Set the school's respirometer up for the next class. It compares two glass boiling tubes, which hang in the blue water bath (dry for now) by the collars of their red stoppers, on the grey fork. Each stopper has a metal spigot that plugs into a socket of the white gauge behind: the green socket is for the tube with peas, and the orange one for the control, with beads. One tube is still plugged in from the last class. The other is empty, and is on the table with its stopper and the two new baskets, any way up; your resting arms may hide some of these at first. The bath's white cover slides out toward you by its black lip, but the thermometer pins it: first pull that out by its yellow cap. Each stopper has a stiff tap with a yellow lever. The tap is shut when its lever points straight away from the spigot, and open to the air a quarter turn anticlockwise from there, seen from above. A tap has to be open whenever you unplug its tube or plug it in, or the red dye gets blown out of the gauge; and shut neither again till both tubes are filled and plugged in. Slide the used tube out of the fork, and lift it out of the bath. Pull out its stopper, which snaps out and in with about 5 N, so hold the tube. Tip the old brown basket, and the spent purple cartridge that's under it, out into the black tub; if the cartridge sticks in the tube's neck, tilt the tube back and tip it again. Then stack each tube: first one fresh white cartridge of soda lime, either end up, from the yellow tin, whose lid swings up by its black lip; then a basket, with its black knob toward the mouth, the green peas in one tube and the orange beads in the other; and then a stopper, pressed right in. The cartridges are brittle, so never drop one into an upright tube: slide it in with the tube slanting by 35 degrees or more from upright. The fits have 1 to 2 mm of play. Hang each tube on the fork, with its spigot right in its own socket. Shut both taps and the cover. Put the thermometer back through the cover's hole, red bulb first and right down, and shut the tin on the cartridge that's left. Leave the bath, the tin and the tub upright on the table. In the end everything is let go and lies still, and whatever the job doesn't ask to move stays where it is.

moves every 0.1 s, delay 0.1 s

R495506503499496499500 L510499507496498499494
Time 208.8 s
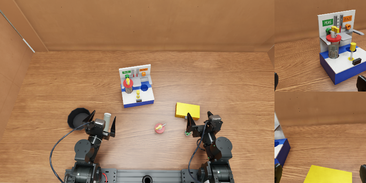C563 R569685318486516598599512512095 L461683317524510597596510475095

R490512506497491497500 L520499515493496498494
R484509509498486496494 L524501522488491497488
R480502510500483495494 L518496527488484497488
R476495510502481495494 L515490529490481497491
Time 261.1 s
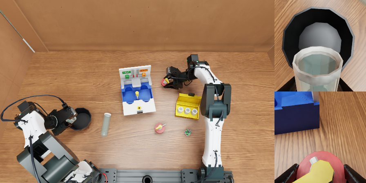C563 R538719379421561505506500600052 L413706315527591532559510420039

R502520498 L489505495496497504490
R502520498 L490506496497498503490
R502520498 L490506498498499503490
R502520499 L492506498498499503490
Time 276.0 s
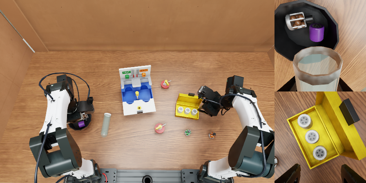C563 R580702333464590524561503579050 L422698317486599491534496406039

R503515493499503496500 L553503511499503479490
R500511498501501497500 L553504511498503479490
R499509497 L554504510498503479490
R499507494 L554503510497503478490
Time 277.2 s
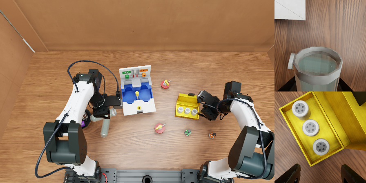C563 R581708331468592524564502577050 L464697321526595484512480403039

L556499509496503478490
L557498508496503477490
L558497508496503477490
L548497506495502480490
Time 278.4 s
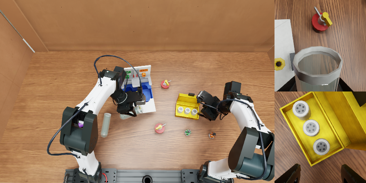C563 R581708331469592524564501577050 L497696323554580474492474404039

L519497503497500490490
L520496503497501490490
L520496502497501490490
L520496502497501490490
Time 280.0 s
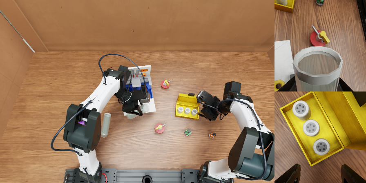C563 R581708331469592524564501577050 L504694323562573471488472405039

hold
hold
R497506502
R495512504
R493520505
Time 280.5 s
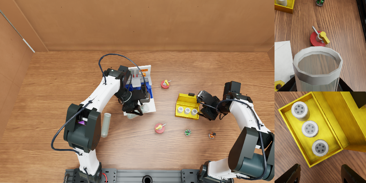C563 R581708331469592525563500577050 L504694324562573471488472405039

R493524504
R493527501495502501500
R495524498495502501500
R496521498495502501500
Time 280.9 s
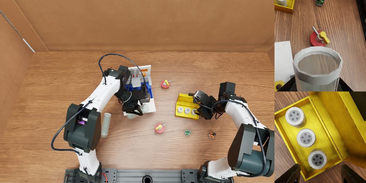C563 R578713334469591528562497578050 L504694324562573471488472405039

R498519499495502500500
R498519499495501500500
R498519498495501500500
R498519498495501500500
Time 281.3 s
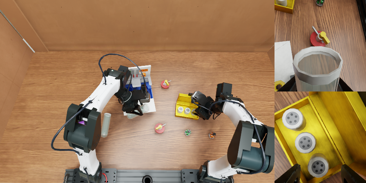C563 R577716335469591528563498578050 L504694324562573471488472405039

R499517497495501500500
R500516497495502500500
R500515498496502500500
R500514497496501500500
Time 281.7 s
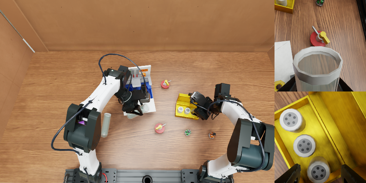C563 R576718336468591528563498578050 L504694324562573471488472405039

R501513496495501500500
R501511496495501500500
R501511497496501500500
R501510497496501500500
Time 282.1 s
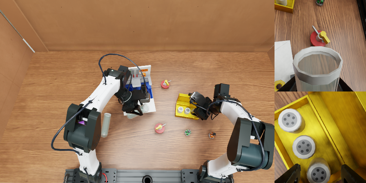C563 R576718336468591528563498578050 L504694324562573471488472405039

R501510497496501500500
R501508497497501500500
R501504499
R501502499
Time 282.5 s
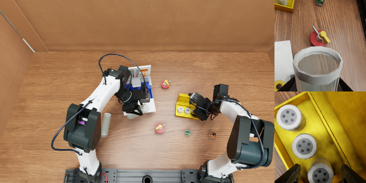C563 R576720335468591525563501577050 L504694324562573471488472405039

hold
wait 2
R500500500500500500495
R500500500500500500495
R500500500500500500494
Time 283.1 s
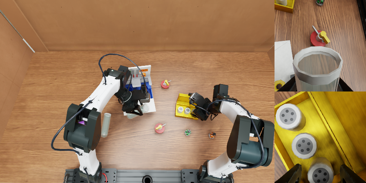C563 R576721335468592525564501577047 L504694324562573471488472405039

R500500500500500500494
R500500500500500500494
R500500500500500500494
R500500500500500500494
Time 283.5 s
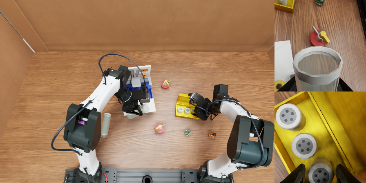C563 R576721335468592525564501577038 L504694324562573471488472405039

R500500500500500500494
R500500500500500500494
R500500500500500500494
R500500500500500500494
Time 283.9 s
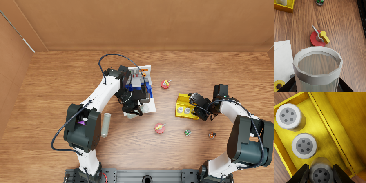C563 R576721335468592525564501577030 L504694324562573471488472405039

R501500500500500500495
R500500500500500500495
R501488504502500499507
R503475509504500499500
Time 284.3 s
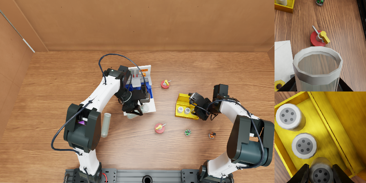C563 R576721335468592525564501577029 L504694324562573471488472405039

R496460507505500502500
R491446507506499505500
R477434504507500511500
R464430500507500516500
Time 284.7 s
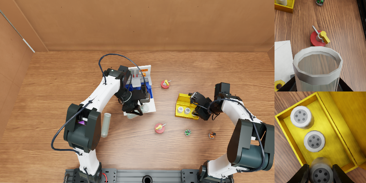C563 R575714332466592521564506577029 L504694324562573471488472405039

R452433496505500522500
R447436496504500525500
R443439499503500527500
R440440500502500528500
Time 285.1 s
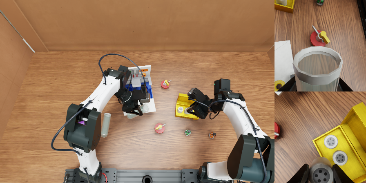C563 R562700330451584521562517577029 L504694324562573471488472405039

R443447498500501527500
R447454494498501526500
R456461493497501523500
R458462493497501522500
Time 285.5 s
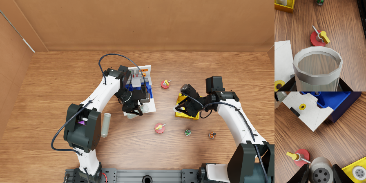C563 R546690329433572520557532576029 L504694324562573471488472405039

R457462492497501522500
R459464490496500521500
R459465487494500521500
R462468487493499519500
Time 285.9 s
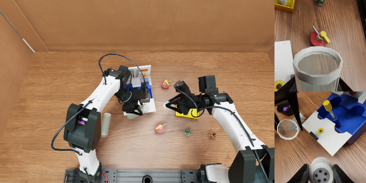C563 R533683330422559520551542575029 L504694324562573471488472405039

R465470486493499518500
R473474487494499515500
R478482488494500511500
R482489490495500508500
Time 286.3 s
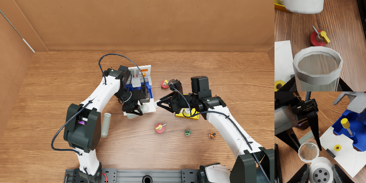C563 R523678329414548519544551573029 L504694324562573471488472405039

R484493491496500506500
R487494493497500505500
R490494494498500504500
R492496495
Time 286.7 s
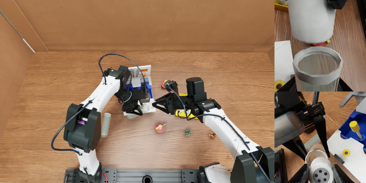C563 R518678328412544518542556571029 L504694324562573471488472405039

R493498496499500501500
R493499496
R495499498
R496499498
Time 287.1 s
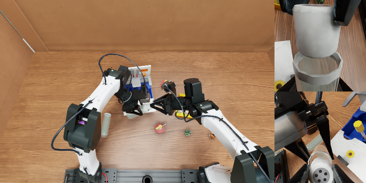C563 R516679327411543517542558570029 L504694324562573471488472405039

R497498499
R498498499
R498498499
R498498499
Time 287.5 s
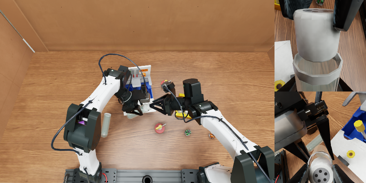C563 R516679327412543517542558570029 L504694324562573471488472405039

R498498498
R499498499
R500498499
R500497500
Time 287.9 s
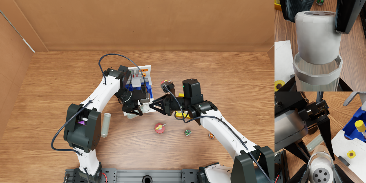C563 R515679327411543517542558570029 L504694324562573471488472405039

R500497499
R500498500
R500498500
R500498500
R500498500
R500498500
R498499500
R497501500
R496504499
R496507499
R498507499
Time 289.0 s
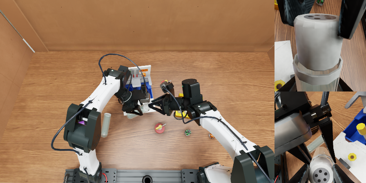C563 R514679327411542517541557572029 L504694324562573471488472405039

R499506500
R500506500
R500505500
R500505500
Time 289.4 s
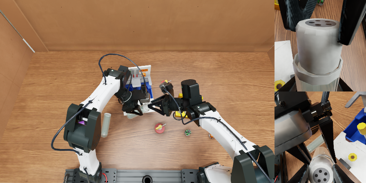C563 R514680327411542518541556572029 L504694324562573471488472405039

R500505500
R500505500
R500504501
R500503501
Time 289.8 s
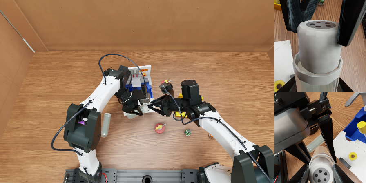C563 R514680326411543518541557571029 L504694324562573471488472405039

R500502501
hold
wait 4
R498502500
R495503500
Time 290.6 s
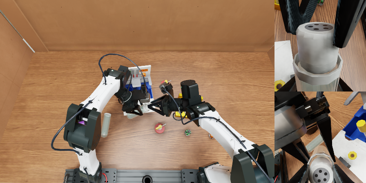C563 R514681327411543517542557570029 L504694324562573471488472405039

R496504499
R496505499
R496505499
R497504499
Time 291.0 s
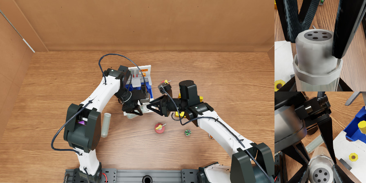C563 R512682327411543517541557571029 L504694324562573471488472405039

R499503499
hold
hold
hold
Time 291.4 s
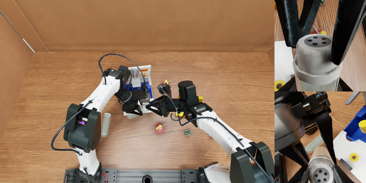C563 R512682327411543517542557571029 L504694324562573471488472405039

R500501499500500500517
R500501499500500500517
R500500499500500500509
hold
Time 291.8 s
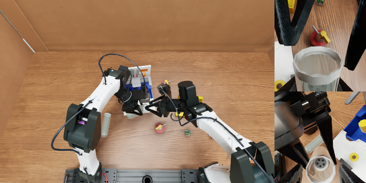C563 R512683327411543517542558570045 L504694324562573471488472405039

hold
hold
R509487502503500501500 L500500495
R517475504505500502500 L500499491
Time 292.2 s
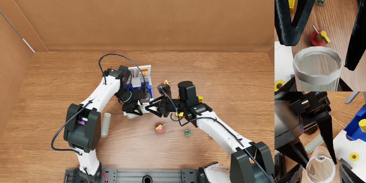C563 R512683326411543517542558570046 L504694324562573471488472405039

R516472504507499502500 L500499490499500500490
R523471503511499500500 L509498487497501498490
R531476499512498496500 L518495486497502496490
R535480498513498494500 L521495485496502495490
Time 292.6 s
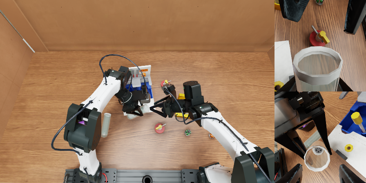C563 R519683325414547518546559567046 L505694323562573470487472405039

R532486496516496493500 L522495487495501495490
R529494493516495491500 L521495490495501495490
R530501490514495490500 L522496492495501495490
R534506489514496487494 L518497496496500496490
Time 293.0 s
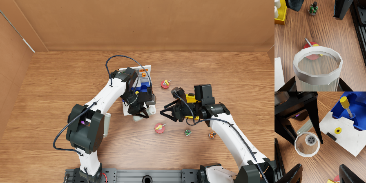C563 R529683321418555518550552569046 L512693319564569466483470406039

R538509488513496486494 L515497500497500497490
R538511487513496485500 L512496503
R538513487513495484500 L509497503
R539514486513495483500 L506498501
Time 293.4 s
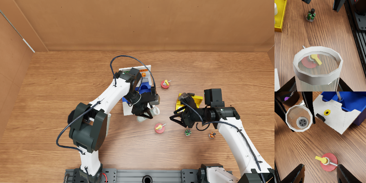C563 R541687315427565521556540572040 L516692319565567464482468407039

R539514486512495484500 L504498500
R539514486512495483495 L504498501
R540515485511495483495 L504498501
R539515484510495483500 L503499500
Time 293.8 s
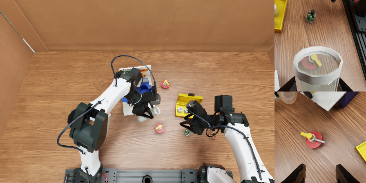C563 R553692310438574525560525576037 L517692319566566464482468407039

R538515485509495483500
R535514487509494484500
R530513489508494486500
R525511490507495488500
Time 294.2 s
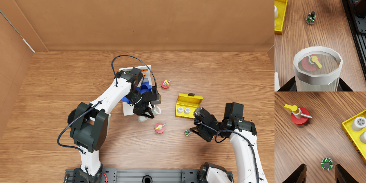C563 R565697306450581530562510578036 L518692319566566464482468407039

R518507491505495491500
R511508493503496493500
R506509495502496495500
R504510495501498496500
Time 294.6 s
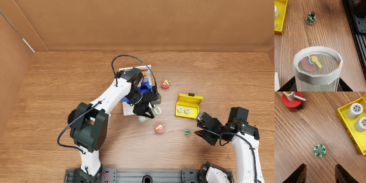C563 R570701303456585530560502580036 L518692319566566464482468407039

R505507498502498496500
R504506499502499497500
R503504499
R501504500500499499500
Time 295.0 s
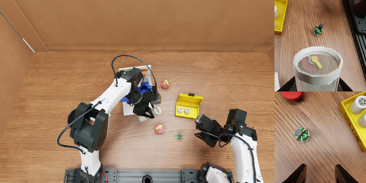C563 R571704302458586529559501581036 L518692319566566464482468407039

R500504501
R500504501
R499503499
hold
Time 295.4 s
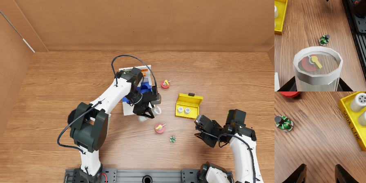C563 R571705302460587530559500581036 L518692319566566464482468407039

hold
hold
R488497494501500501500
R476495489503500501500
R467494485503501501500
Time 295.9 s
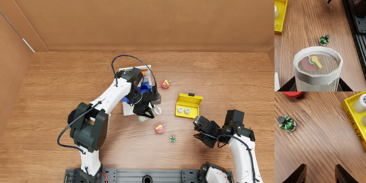C563 R569706301459586529557499582036 L518692319566566464482468407039

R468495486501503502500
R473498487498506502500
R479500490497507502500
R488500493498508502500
